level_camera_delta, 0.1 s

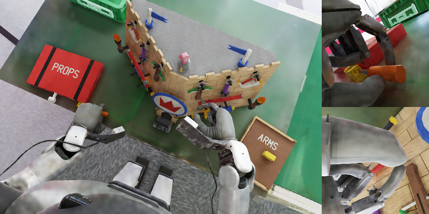R 118 760 170, -64 73 24, 42 7 90, 17, tips 97 103 120, 79 144 118, 44 105 59, 26 112 67, 5 111 69. L -232 955 210, -4 95 30, -31 27 -91, 16, tips 46 -109 135, 37 -146 128, 12 -108 69, -7 -113 76, -29 -111 74. Camera 974, 0 97 24, 100 0 0

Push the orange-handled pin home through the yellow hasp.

R540503469506499491504t500501500i500500500r500500500 L500500500500500500484t500501500i500500500l500500500
